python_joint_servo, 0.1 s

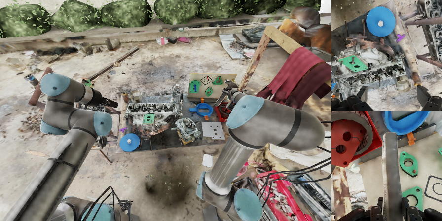R joints 57 -71 122 -197 -68 10, 668 -463 215, 85 -11 -52, 32 88 35, 34. L joints 75 -110 113 -124 -95 8, 480 285 376, 48 -23 -85, 42 91 0, 82. Camera -43 26 924, 63 -4 -77, -8 -100 -2
right.servo_j([0.989, -1.246, 2.128, -3.430, -1.186, 0.173])
right.gripper.move(0.034)
left.servo_j([1.304, -1.927, 1.973, -2.167, -1.666, 0.143])
left.gripper.move(0.082)

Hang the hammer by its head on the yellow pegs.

right.servo_j([0.963, -1.121, 2.056, -3.672, -1.167, -0.145])
right.gripper.move(0.000)
